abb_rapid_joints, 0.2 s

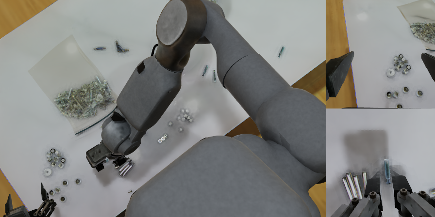R joints 6 85 -102 87 77 -32 12, 253 107 22, -1 25 -97, 100 -1 -1, 16. L joints 118 -54 -45 -116 -28 4 12, 301 329 195, 79 -24 -57, -28 -96 1, 88. Camera 100 16 1420, 13 -10 -99, -59 -80 0
T_ROB_R: MoveAbsJ [6.5,85.2,-101.5,86.7,77.2,-32.3,12.2], vmax, fine, tool0;
T_ROB_R: g_MoveTo 16.2;
T_ROB_L: MoveAbsJ [117.8,-53.6,-45.5,-115.5,-28.3,3.5,12.0], vmax, fine, tool0;
T_ROB_L: g_MoveTo 88.2;

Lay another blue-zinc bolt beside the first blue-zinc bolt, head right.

T_ROB_R: MoveAbsJ [7.2,79.2,-99.5,94.1,81.5,-32.8,20.1], vmax, fine, tool0;
T_ROB_R: g_MoveTo 32.1;
